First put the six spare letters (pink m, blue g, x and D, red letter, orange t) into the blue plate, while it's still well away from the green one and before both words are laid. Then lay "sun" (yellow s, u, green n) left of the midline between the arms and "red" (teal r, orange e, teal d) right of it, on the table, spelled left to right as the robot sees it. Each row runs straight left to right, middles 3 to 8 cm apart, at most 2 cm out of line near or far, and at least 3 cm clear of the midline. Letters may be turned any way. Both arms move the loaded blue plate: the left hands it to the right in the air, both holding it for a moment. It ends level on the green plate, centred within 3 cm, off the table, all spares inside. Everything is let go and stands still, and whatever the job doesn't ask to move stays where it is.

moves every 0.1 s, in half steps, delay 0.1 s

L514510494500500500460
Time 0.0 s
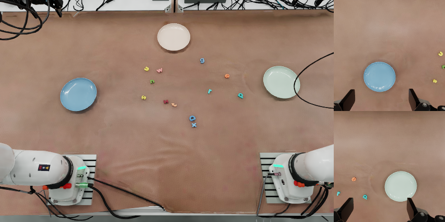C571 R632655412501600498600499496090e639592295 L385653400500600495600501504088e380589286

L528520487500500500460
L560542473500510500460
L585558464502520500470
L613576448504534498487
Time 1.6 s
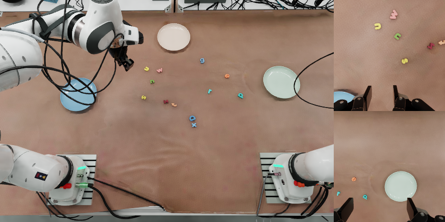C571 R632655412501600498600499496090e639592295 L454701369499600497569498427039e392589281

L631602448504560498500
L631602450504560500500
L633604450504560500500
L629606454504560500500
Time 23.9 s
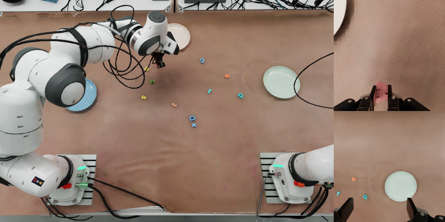C571 R632655412501600498600499496089e639592295 L484741401499600501539501408022e413621320

L321448443496492496490
L313474439498494494490
L315492437498496494490
L319498437500496494490
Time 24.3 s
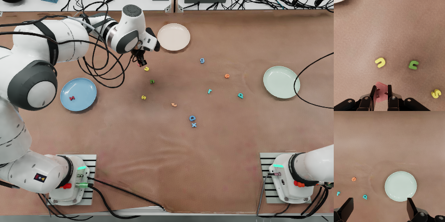C571 R632655412501600498600499496089e639592295 L455732395497600499545500411022e400605310

L325500439500498494490
L329496443502498494490
L329494445504498494490
L329492449504496494490
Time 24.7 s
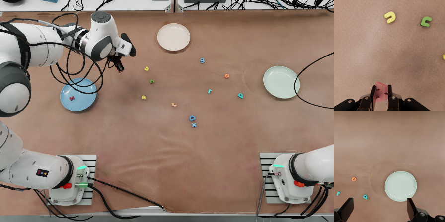C571 R632655412501600498600499496089e639592295 L431733389498600498548499412022e392597303

L329492449504496494490
L331494451504496494490
L331498453506496496490
L337516457506498496490
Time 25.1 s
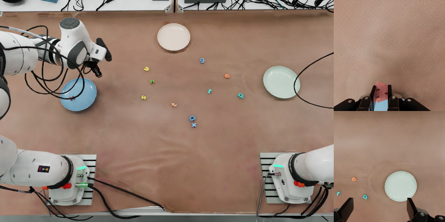C571 R632655412501600498600499496089e639592295 L404733382498600497551498414022e385592294

L343532459506498496490
L377562468506498496490
L406584476504498496490
L450586491
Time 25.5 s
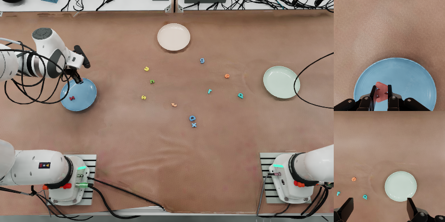C571 R632655412501600498600499496089e639592295 L380738375499600498555499416022e380591292

L480584504
L498570512504506498490
L502556516504506498490
L500536518504506498490
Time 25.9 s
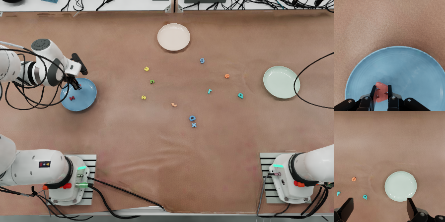C571 R632655412501600498600499496089e639592295 L376748372500600498556499417022e378593298

L500520520504506500490
L498510520504506500490
L498504522504506500490
L498504522504506500490
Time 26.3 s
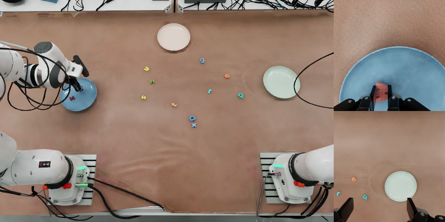C571 R632655412501600498600499496089e639592295 L376751372500600498556498417022e378595300

L498504522504506500490
L498506518502506500490
L498508512
L498508506
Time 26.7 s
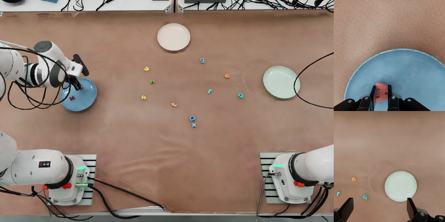C571 R632655412501600498600499496089e639592295 L376751374500600499555500417022e378595301

L498506504
hold
hold
hold
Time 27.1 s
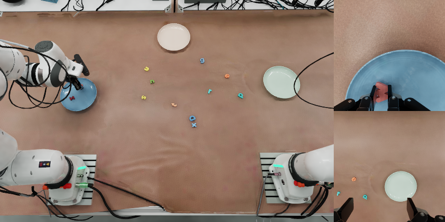C571 R632655412501600498600499496089e639592295 L376752375500600499554499416022e377596303

L500496498
L502496498
L502496498
L502496498
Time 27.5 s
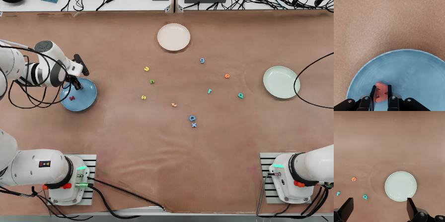C571 R632655412501600498600499496089e639592295 L375752375500600499554499416022e377596303

L500496498
L500496498
L500496498
L500496498
L500496498
L500496498
L500496498
L500496498
L500498496
L500498496
L500500494
L500500494
L500500494500500500514
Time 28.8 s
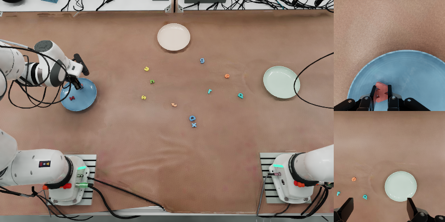C571 R632655412501600498600499496089e639592295 L375752375500600500554500416022e377596302

L500500494500500500510
L500500494500500500510
hold
hold
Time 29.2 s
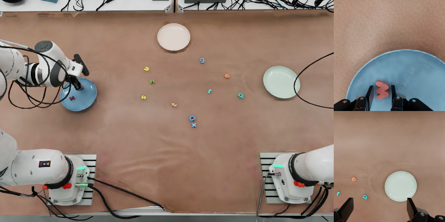C571 R632655412501600498600499496089e639592295 L375752375500600499554500416031e377596302

hold
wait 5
L500482502
L500462502
L512424504502498496518
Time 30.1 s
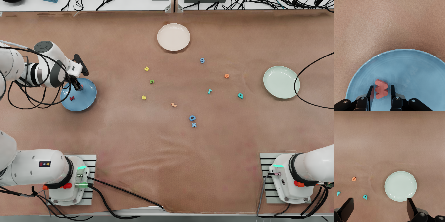C571 R632655412501600498600499496089e639592295 L375751375500600500554500416031e377595301

L526392504504498494518
L572380511506496490517
L616380518508496486500
L658412523508496482500
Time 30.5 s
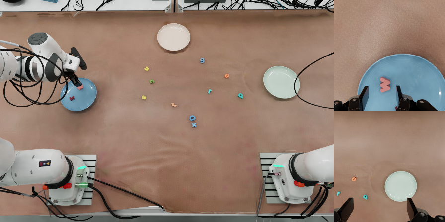C571 R632655412501600498600499496089e639592295 L379738377501600503555502416050e379591292

L684444527508494482500
L697478534506492482500
L701496542506492480500
L703504554506492480500
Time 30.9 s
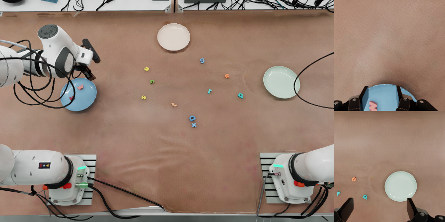C571 R632655412501600498600499496089e639592295 L403727380507599509555504417050e383588284

L703512562508492478500
L705518566506490478500
L707522568506490478500
L707524566504490478500
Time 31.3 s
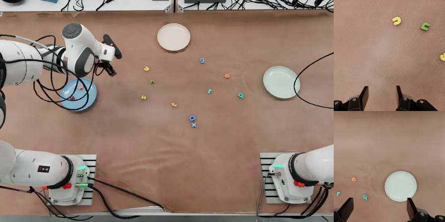C571 R632655412501600498600499496089e639592295 L430726385514598515557505418050e388590289

L707522568506492480500
L707522568506492482500
L705522568506492482500
L705524568506492482500
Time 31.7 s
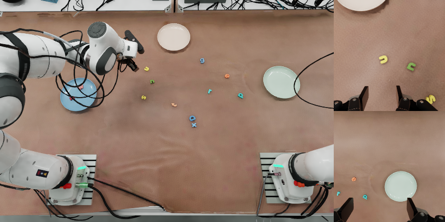C571 R632655412501600498600499496089e639592295 L459725392522595520560503420050e394596298

L703526570508492484500
L701528572508494486500
L701530572508494486500
L703530570508494486500
